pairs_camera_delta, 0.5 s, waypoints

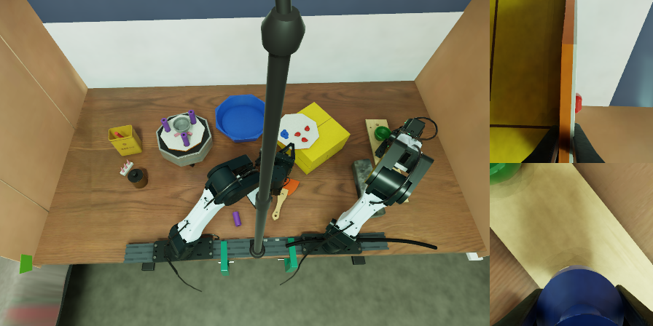R 553 -20 1064, 24 18 95, 75 59 -30, 44. L 170 -59 1026, 40 -81 42, -1 -47 -88, 8. Camera 992, 0 -47 -88

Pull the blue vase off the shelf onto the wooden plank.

R: position x=+18 y=-27 z=+9 rotation rx=+2.8 ry=+3.0 rz=+0.7 grip=-16 | L: position x=+0 y=+0 z=+0 rotation rx=-0.3 ry=+0.0 rz=+0.1 grip=-8
